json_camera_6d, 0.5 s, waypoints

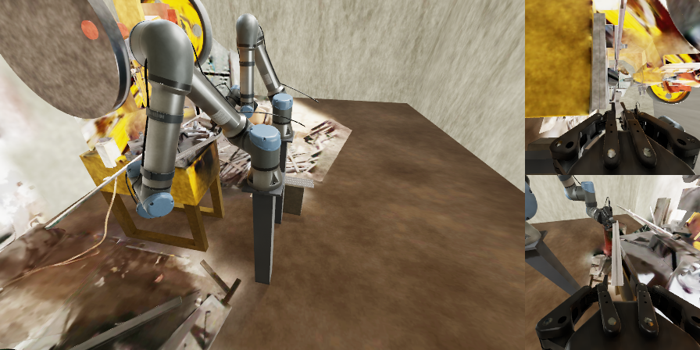R -274 -261 1209, -37 88 -28, -89 -26 37, 46. L -432 -54 956, -15 -56 82, 0 -83 -56, 12. Camera 527, 0 -82 -57
{"right": {"position": [-0.274, -0.261, 1.209], "rotation": [-0.259, -0.391, -0.884, -0.891, -0.258, 0.374], "gripper": 0.046}, "left": {"position": [-0.432, -0.054, 0.956], "rotation": [-0.989, 0.082, -0.122, 0.001, -0.826, -0.564], "gripper": 0.012}}

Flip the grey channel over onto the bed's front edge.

{"right": {"position": [-0.286, -0.213, 1.208], "rotation": [-0.254, -0.410, -0.876, -0.886, -0.265, 0.380], "gripper": 0.046}, "left": {"position": [-0.432, -0.054, 0.955], "rotation": [-0.989, 0.082, -0.124, 0.002, -0.826, -0.563], "gripper": 0.000}}
